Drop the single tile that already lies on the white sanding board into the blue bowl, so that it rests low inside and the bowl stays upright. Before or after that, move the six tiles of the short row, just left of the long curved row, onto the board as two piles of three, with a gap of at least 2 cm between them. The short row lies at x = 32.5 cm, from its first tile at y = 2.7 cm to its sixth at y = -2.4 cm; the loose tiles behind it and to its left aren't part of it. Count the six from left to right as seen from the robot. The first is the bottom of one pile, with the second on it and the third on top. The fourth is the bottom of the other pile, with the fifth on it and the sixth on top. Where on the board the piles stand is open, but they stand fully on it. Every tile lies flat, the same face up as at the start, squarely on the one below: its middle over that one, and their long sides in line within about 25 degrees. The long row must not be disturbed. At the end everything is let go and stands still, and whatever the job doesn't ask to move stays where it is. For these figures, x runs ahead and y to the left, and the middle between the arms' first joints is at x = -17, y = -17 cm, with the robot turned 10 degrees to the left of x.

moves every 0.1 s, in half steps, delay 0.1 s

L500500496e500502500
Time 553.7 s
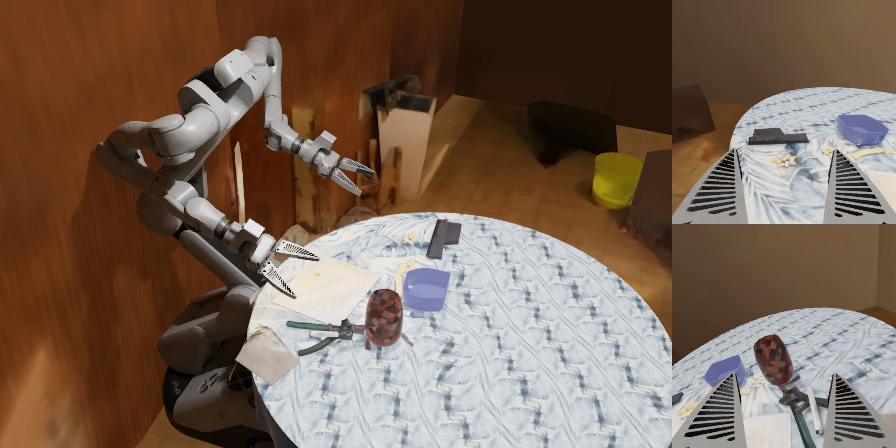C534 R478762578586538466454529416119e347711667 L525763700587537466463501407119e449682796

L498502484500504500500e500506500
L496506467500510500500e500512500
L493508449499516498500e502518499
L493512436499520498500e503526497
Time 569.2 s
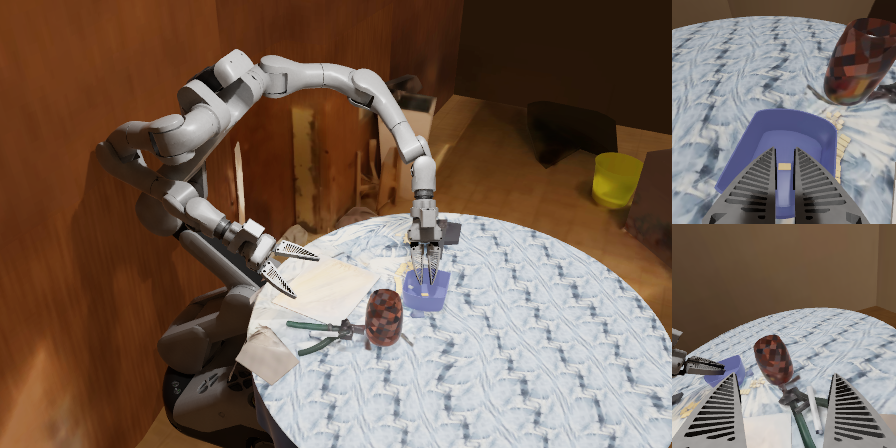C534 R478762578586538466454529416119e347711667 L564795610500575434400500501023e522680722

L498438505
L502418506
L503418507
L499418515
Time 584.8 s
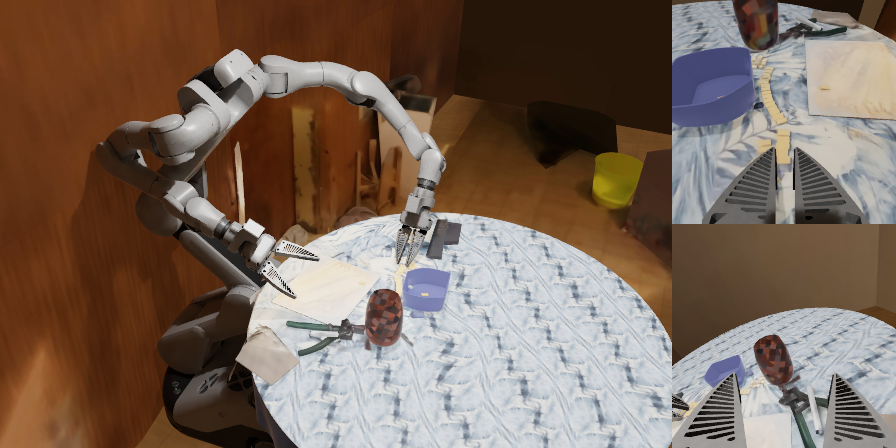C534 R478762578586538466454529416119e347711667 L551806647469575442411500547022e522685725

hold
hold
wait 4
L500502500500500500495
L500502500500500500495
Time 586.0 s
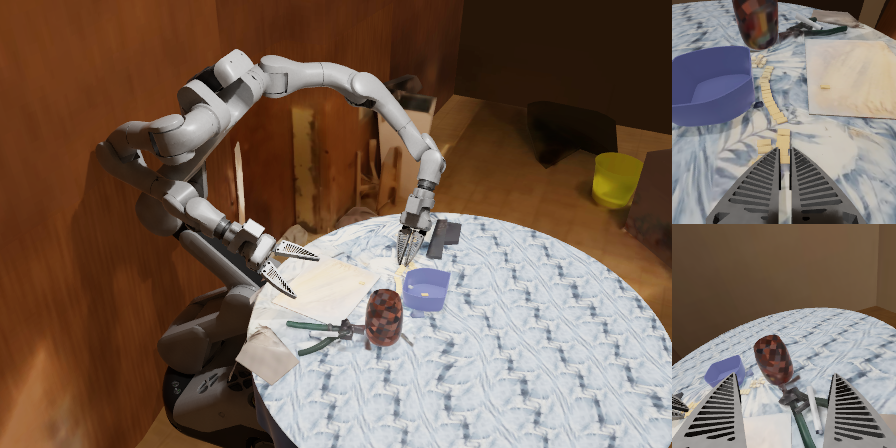C534 R478762578586538466454529416119e347711667 L551806647469575442412500547012e522686725

L500500500500500500495
L500500500500500500495
L502496506500500500507
L505494509
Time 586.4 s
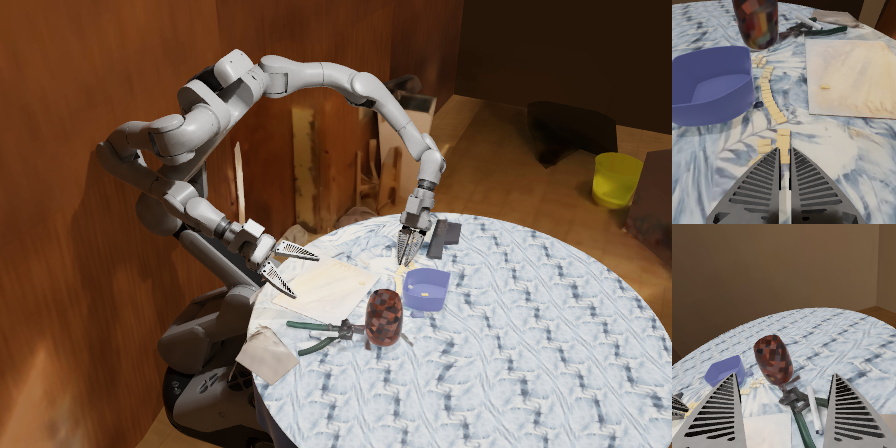C534 R478762578586538466454529416119e347711667 L551806647469575442412500547012e522686725

L507488512
L509486514
L502474506
L495464498
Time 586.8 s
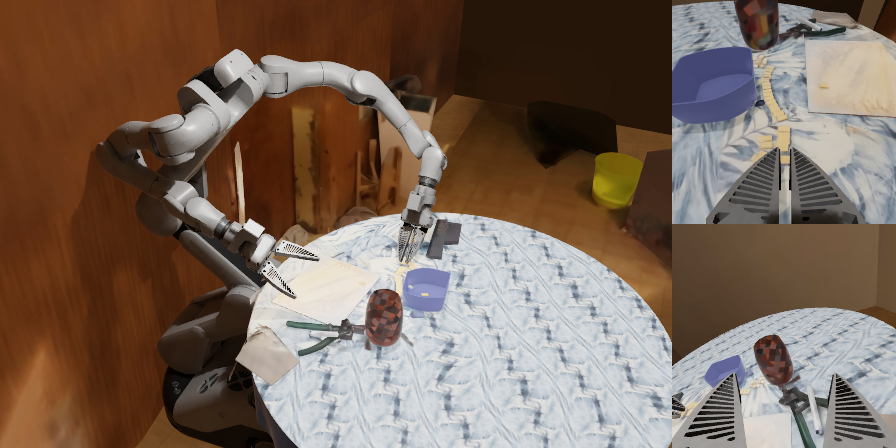C534 R478762578586538466454529416119e347711667 L551804649469575442412500547012e522684726

L499476498
L503492503
L500502504
L500502504
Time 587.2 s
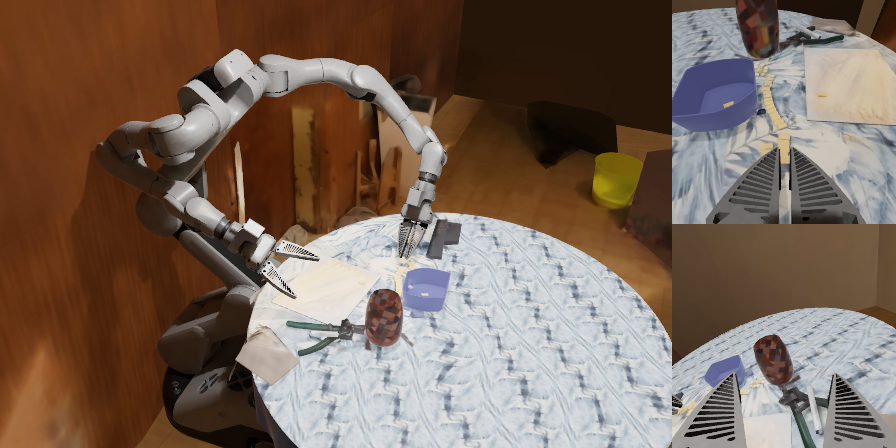C534 R478762578586538466454529416119e347711667 L551800648469575441411500547012e522681728

L500504504
L500502504
L500502504
hold
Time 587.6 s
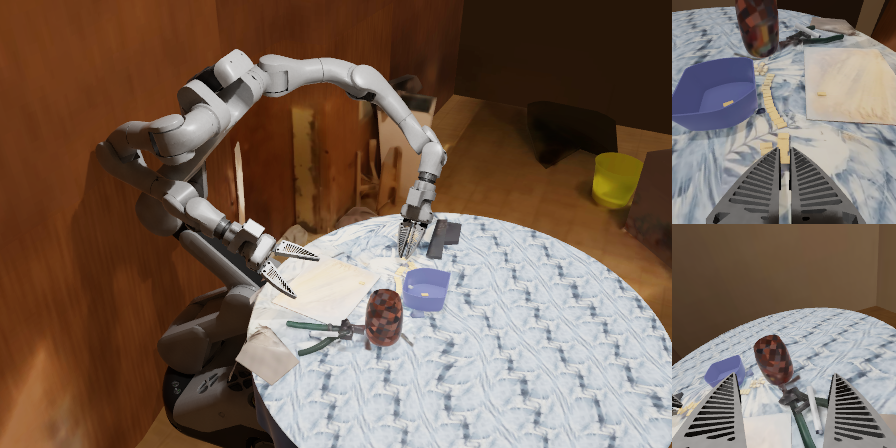C534 R478762578586538466454529416119e347711667 L551800648469575442411500546012e522681728

hold
L492502495e500498500
L472504478e499490503
L450502459499500503500e500482506
L426502447e499476509
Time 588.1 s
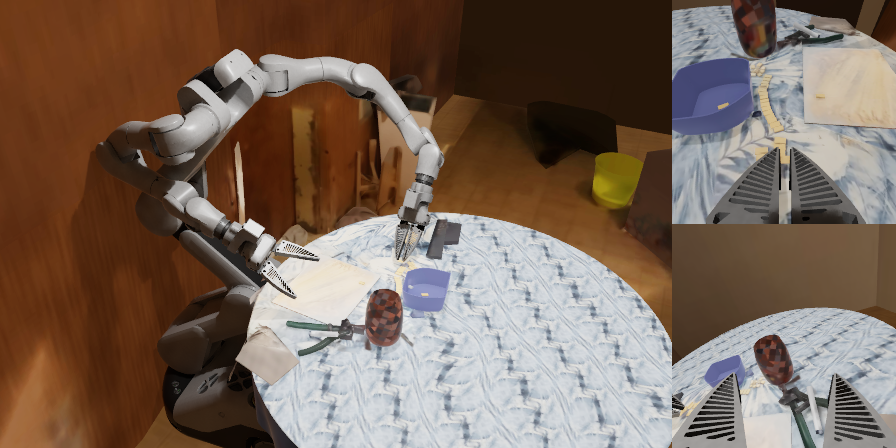C534 R478762578586538466454529416119e347711667 L547801645469575442411500546012e522679729

L409502447e498470511
L401498454e497468514
L407494463501502497500e497470514
L424492474e497476510
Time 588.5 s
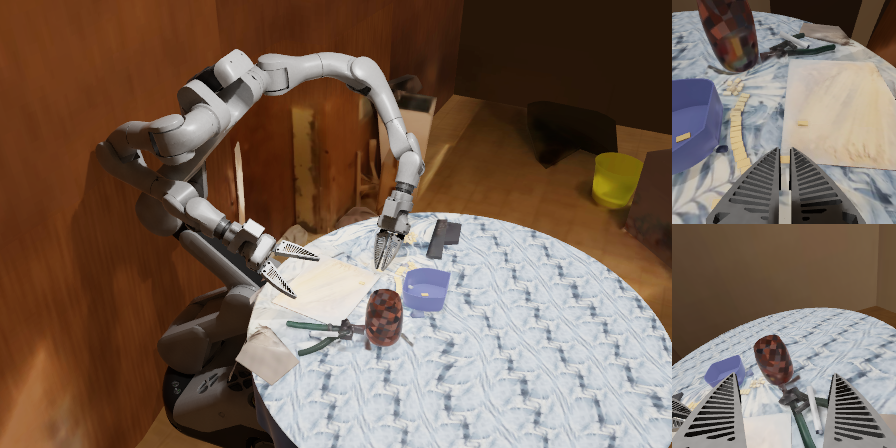C534 R478762578586538466454529416119e347711667 L531802637469575441411499546012e521675730

L451492484e498484505
L481496495e499494503
hold
hold
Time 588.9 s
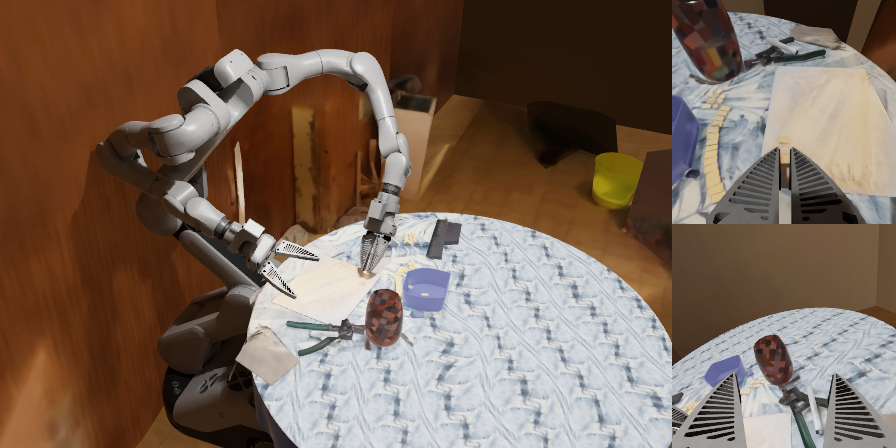C534 R478762578586538466454529416119e347711667 L520801633469576442412500547012e521672732

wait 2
L497500493
L495502487
L492504484
L488504485
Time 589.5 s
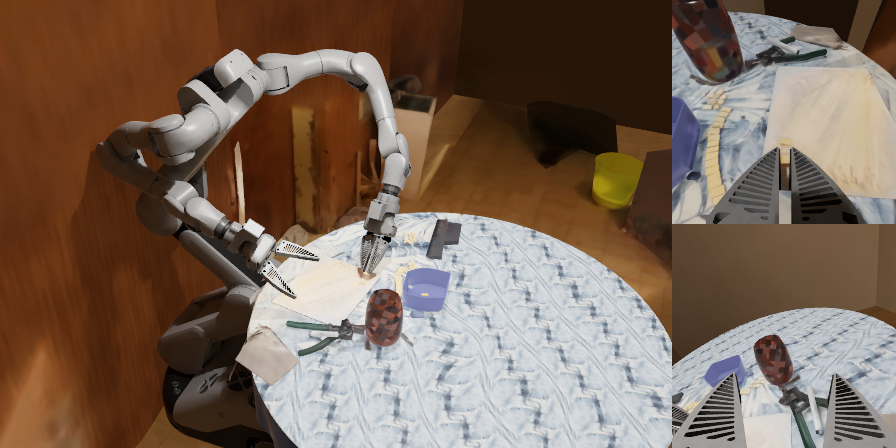C534 R478762578586538466454529416119e347711667 L520801632470576442412500547012e521672731

L491504486
L491502486
L491502486
L493502488
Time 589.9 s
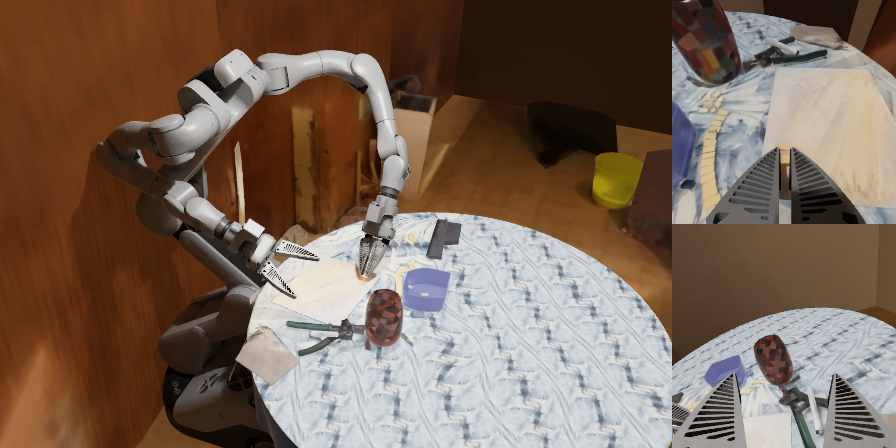C534 R478762578586538466454529416119e347711667 L519802630470576442412500547012e521672729

L491502488
L494502490
L494502490
L494502490
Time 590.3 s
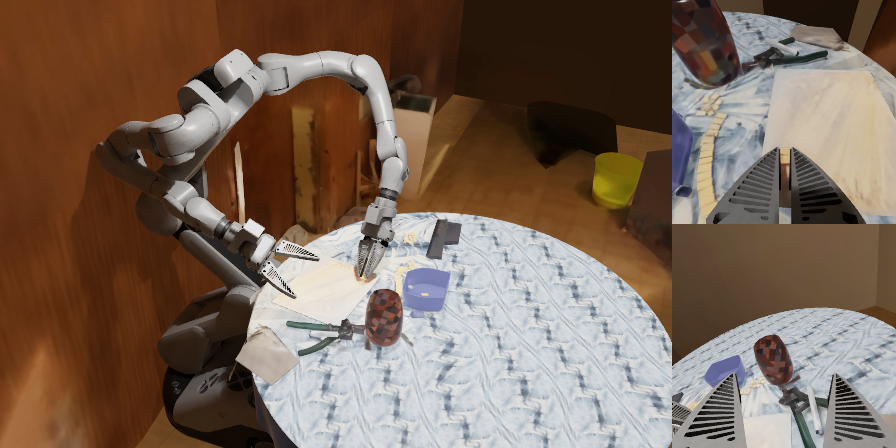C534 R478762578586538466454529416119e347711667 L518803628469576442412500547012e522673728

L494502490
L494502490
L495502491
L496502491
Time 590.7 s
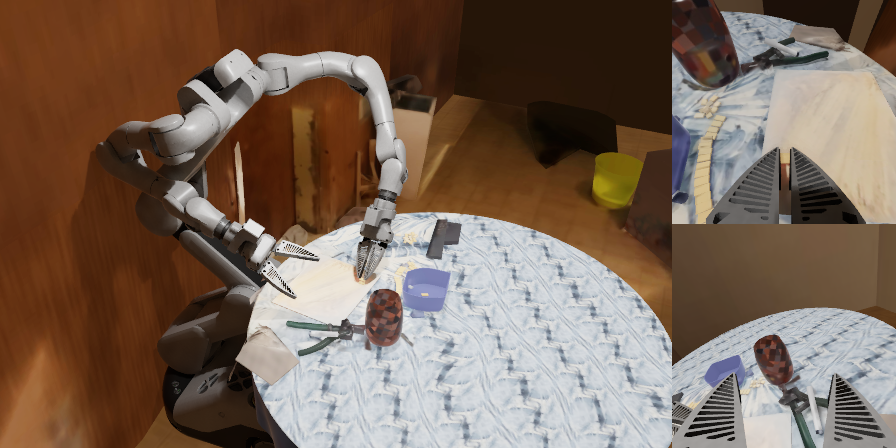C534 R478762578586538466454529416119e347711667 L517803627470576442412500547012e522673727

L496504491
L497504493
L498504494
L500502496
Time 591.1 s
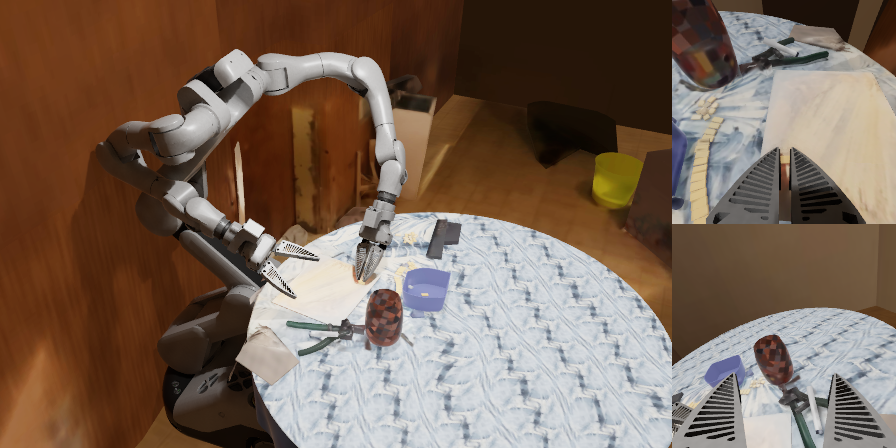C534 R478762578586538466454529416119e347711667 L516804626469576442412500547012e522674726

hold
hold
hold
hold
hold
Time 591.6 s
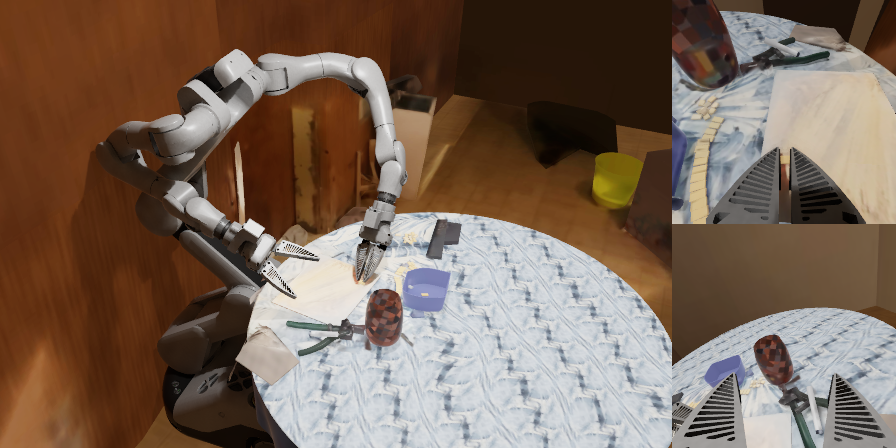C534 R478762578586538466454529416119e347711667 L517804626469576442412500547012e522674726

L500500500500500500514
L500500500500500500511
L501494502500500500506
L501488502
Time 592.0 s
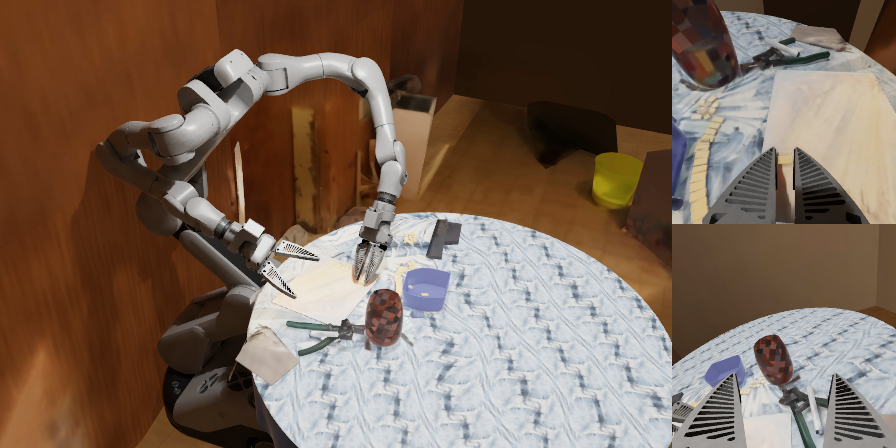C534 R478762578586538466454529416119e347711667 L517804625469576442412500547022e522674726

L506474515
L513464527
L512476521
L507492508
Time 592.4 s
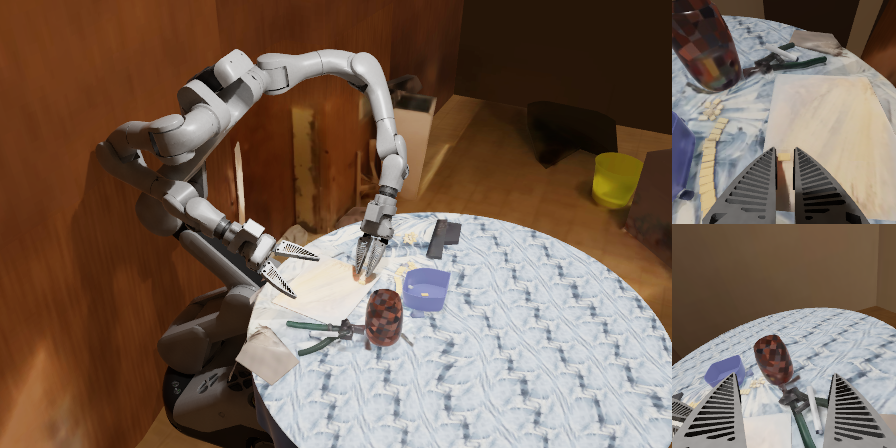C534 R478762578586538466454529416119e347711667 L518799628469575442412500547022e521671729

L498502507
L498502505
L498502505
L500502504
L500502504
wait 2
